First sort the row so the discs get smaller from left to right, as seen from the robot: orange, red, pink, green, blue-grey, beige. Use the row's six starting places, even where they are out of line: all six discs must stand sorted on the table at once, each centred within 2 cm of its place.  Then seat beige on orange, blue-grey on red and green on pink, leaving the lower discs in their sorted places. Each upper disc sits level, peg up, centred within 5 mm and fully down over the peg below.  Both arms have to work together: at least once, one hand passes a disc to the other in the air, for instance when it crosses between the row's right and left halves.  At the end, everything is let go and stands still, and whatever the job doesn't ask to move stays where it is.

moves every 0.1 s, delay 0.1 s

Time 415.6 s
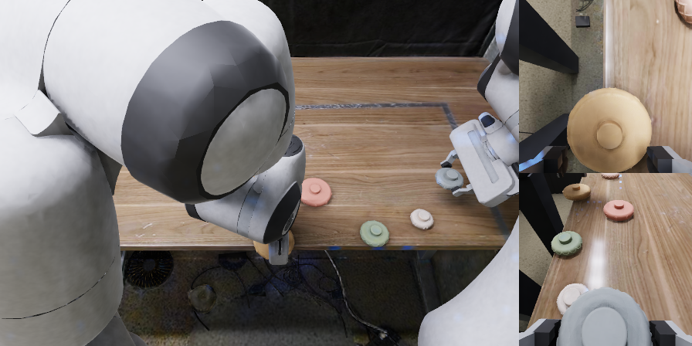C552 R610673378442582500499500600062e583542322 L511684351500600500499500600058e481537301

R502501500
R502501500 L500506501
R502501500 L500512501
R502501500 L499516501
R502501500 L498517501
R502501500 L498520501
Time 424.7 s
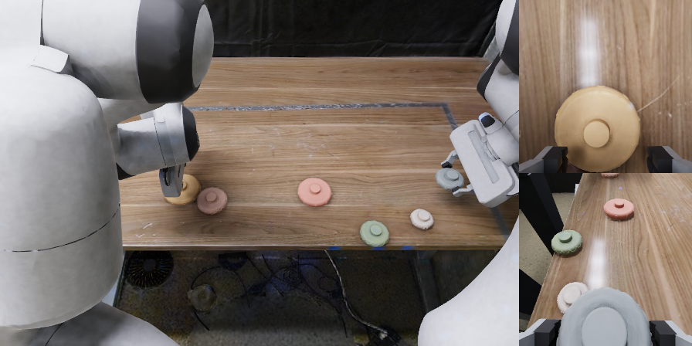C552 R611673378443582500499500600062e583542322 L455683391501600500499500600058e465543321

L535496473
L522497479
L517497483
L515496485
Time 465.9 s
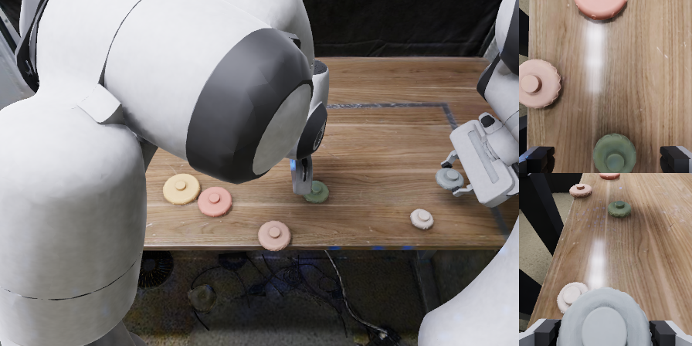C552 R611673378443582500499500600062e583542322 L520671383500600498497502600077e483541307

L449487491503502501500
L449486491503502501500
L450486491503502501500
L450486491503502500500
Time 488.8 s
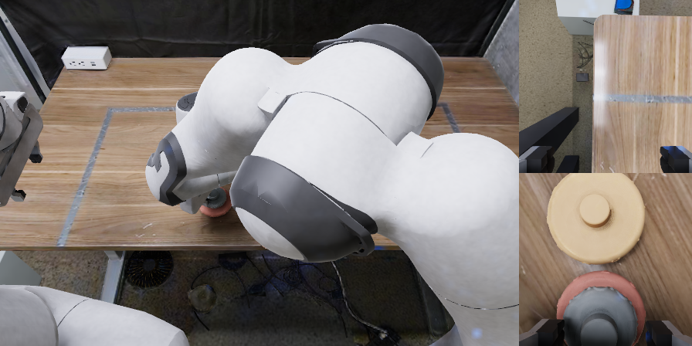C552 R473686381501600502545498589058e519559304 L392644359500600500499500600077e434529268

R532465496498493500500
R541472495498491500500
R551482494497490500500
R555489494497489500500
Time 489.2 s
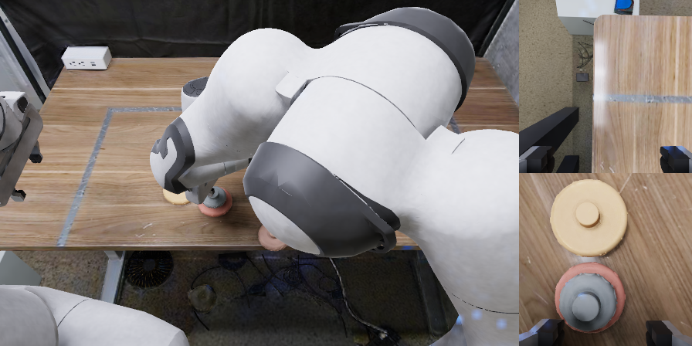C552 R478680383500600502541498591058e522555303 L392644359500600500499500600077e434529268

R556493495498488500500
R556495495499487501500
R554495494499487501500
R552495493499487502500
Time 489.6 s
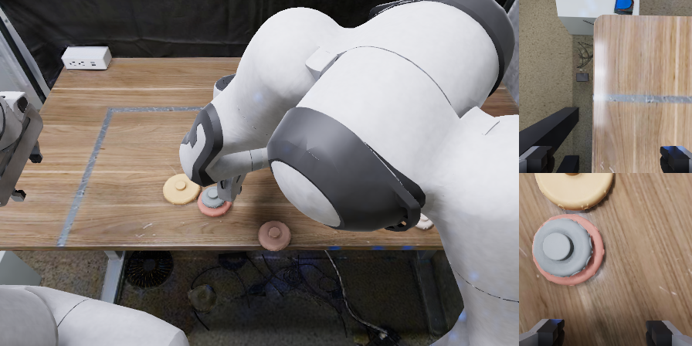C552 R494681385502600501532499595058e528551306 L392644359500600500499500600077e434529268

R551494493499487502500
R551494493499487502500
R550493493499487502500
R549493493499487502500
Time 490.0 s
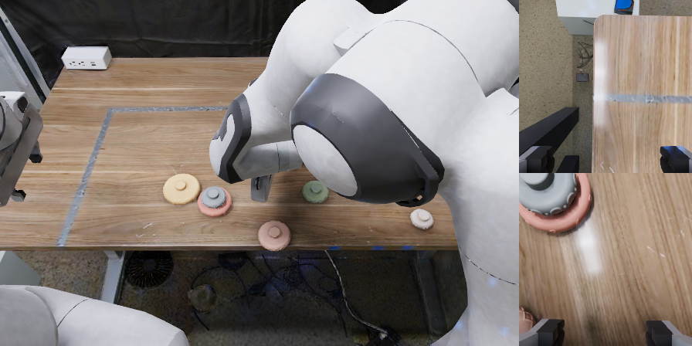C552 R511683386502600500521499598058e534549310 L392644359500600500499500600077e434529268

R548493493500487502500
R545493493500487502500
R533492491500489502500
R527491490500490502500
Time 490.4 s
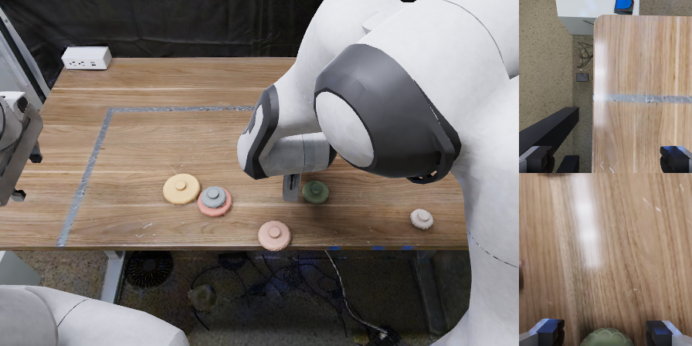C552 R524685388502600500513500599058e538548314 L392644359500600500499500600077e434529268

R522491490500491502500
R519490491500492502500
R518490491500492502500
R516490491500493502500
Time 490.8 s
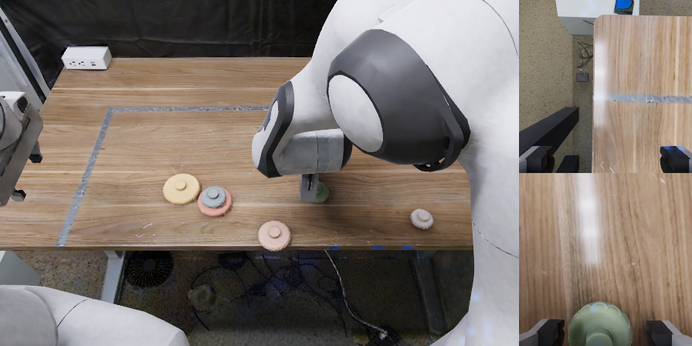C552 R531686388502600500508500600058e542547316 L392644359500600500499500600077e434529268

R513490491500493502500
R511489490500494502500
R509489490500494502500
R509489491500494502500
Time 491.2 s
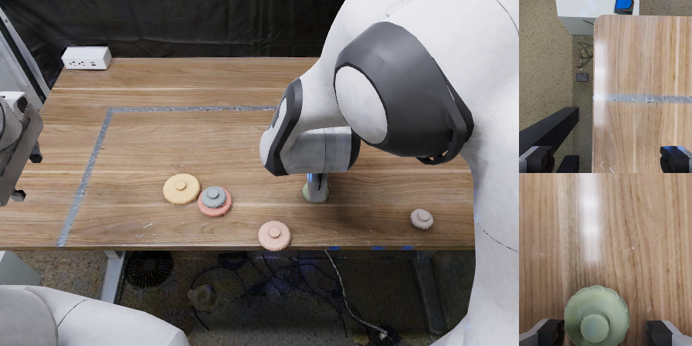C552 R535686388502600500504500600058e543547317 L392644359500600500499500600077e434529268

R509489491500494502500
R507489491500495502500
R504488490501496502500
R502488490501496502500
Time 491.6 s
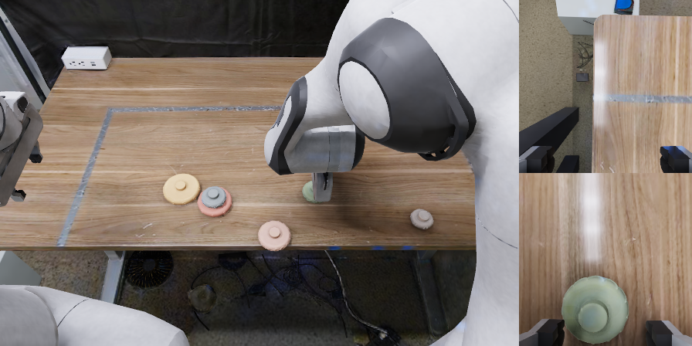C552 R538687389502600499503501600058e544547318 L392644359500600500499500600077e434529268

R500488489501496502500
R500488489500496502500
R500488489500496502500
R500487491500497502500
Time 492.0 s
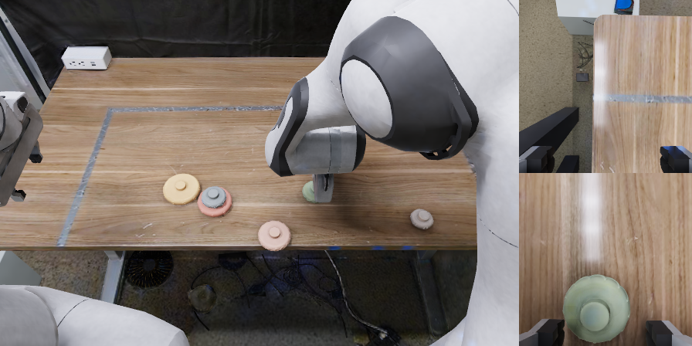C552 R538687387502600499501501600058e546546317 L392644359500600500499500600077e434529268

R500488495
R499491498
R499495500
hold
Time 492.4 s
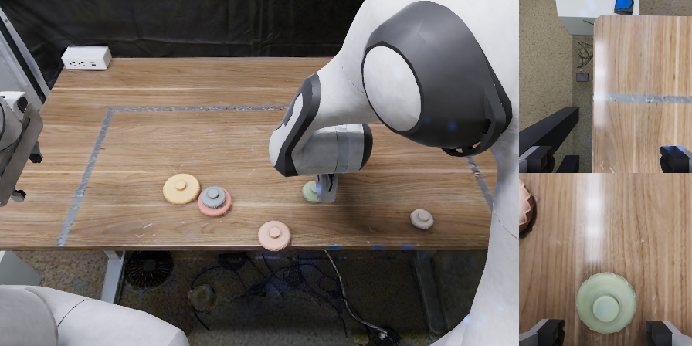C552 R538683386500600500499500600058e549543315 L392644359500600500499500600077e434529268

R500504501
R500505502
R500505502
R500505502
R500505502
R500505502
R500505502
R500504503
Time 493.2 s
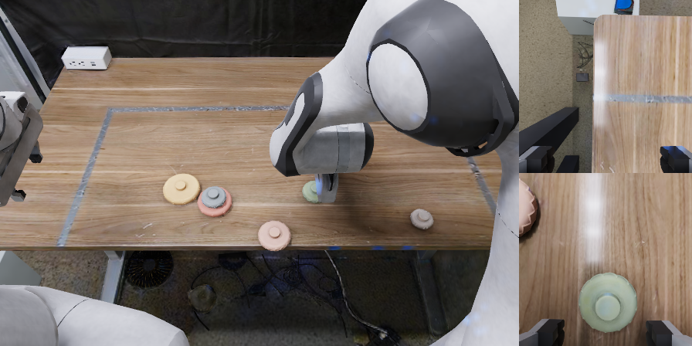C552 R538683385500600500499500600058e549543315 L392644359500600500499500600077e434529268

R499503503
R498501504
R498500503
R499499502
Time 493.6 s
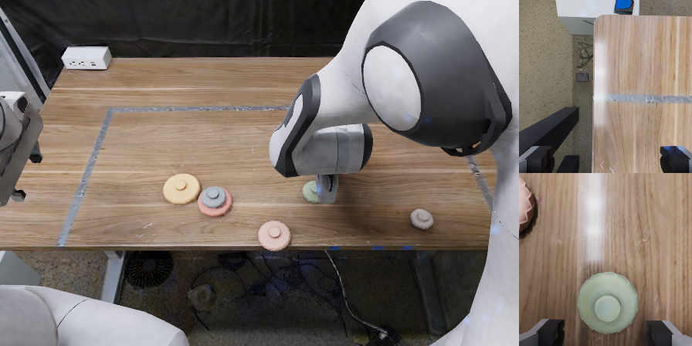C552 R538684386500600500499500600058e548544316 L392644359500600500499500600077e434529268

hold
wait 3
R500507499
R500512499
R500517499
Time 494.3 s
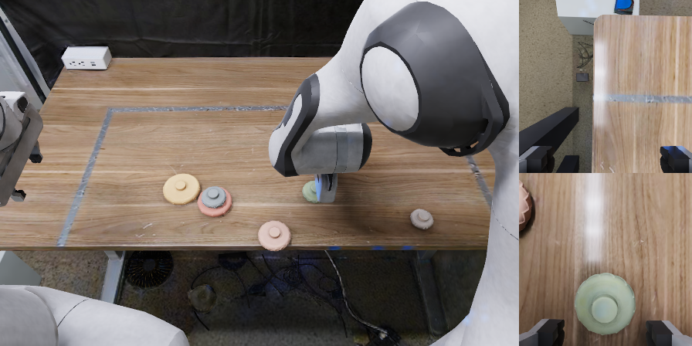C552 R538684386501600500499500600058e548544316 L392644359500600500499500600077e434529268

R500515500
R500515502
R500513503
R500512503
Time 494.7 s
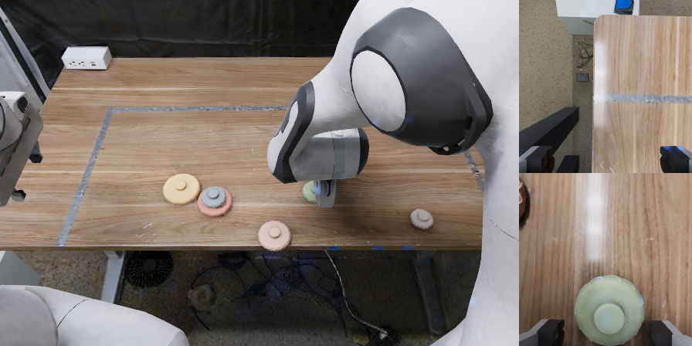C552 R538688385502600499498501600058e547546318 L392644359500600500499500600077e434529268

R500510503
R500509503
R500510503
R499508503
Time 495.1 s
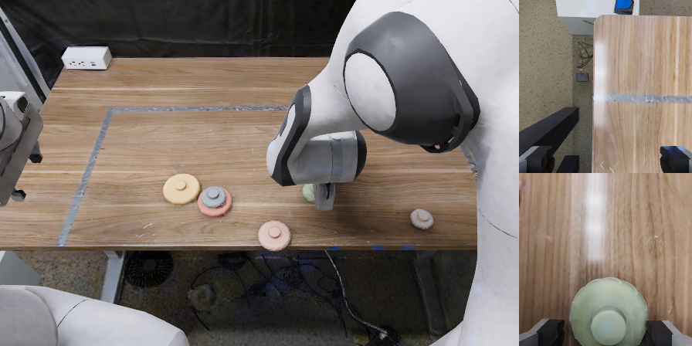C552 R538691385502600499499501600058e546548320 L392644359500600500499500600077e434529268

R499506502
R500503502
R500502502
R500501502
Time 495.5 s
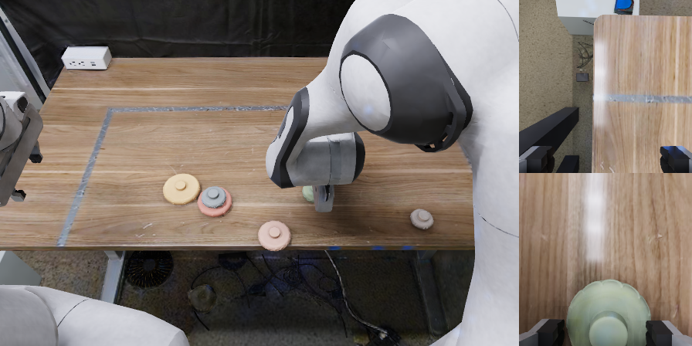C552 R538692385502600499498501600058e546549321 L392644359500600500499500600077e434529268

R500500502
R500500502
hold
hold
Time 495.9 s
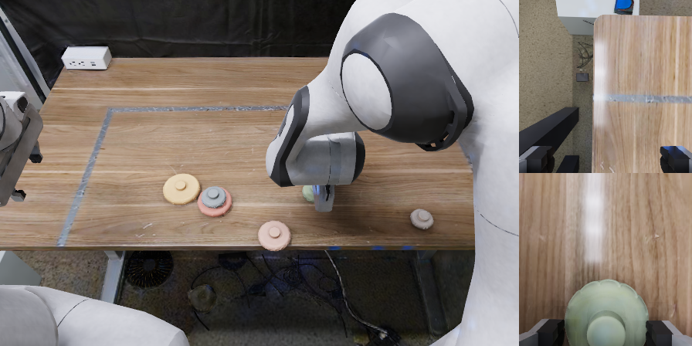C552 R538692386501600500499500600058e546549322 L392644359500600500499500600077e434529268

hold
hold
hold
R500501500500500500460
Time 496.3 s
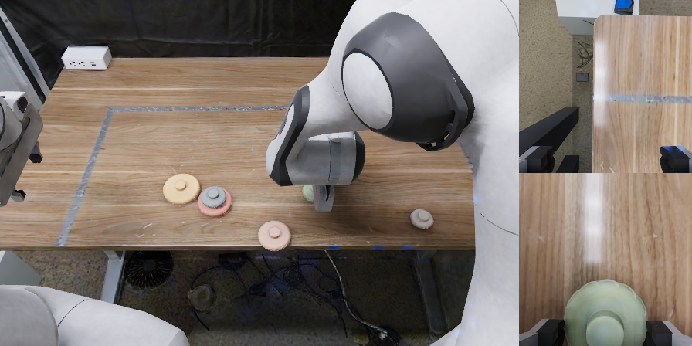C552 R538692386500600500499500600058e546549322 L392644359500600500499500600077e434529268

R500501500500500500460
R500500500500500500460
R500500499500500500475
R500500500500500500475
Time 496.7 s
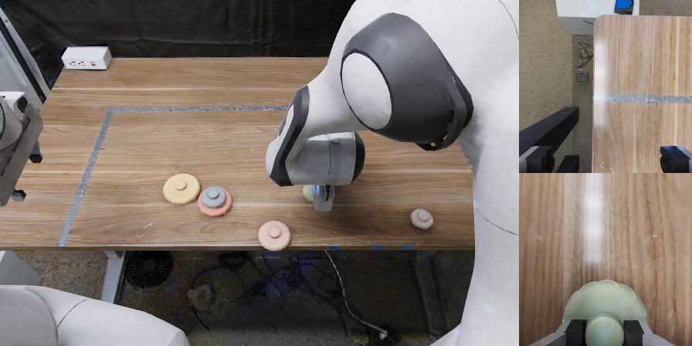C552 R538693386500600500499500600026e546549321 L392644359500600500499500600077e434529268

R500500500500500500475
R500491500
R500482500
R497467496
R494453492
R484453478
R475458464
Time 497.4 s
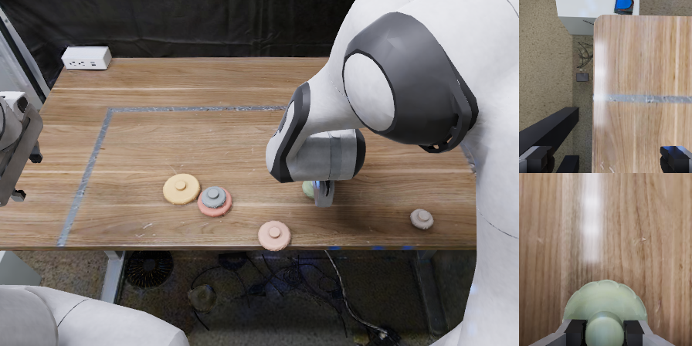C552 R536687388501600501499499600026e546546318 L392644359500600500499500600077e434529268

R475469456
R474479451
R476485451
R479488456
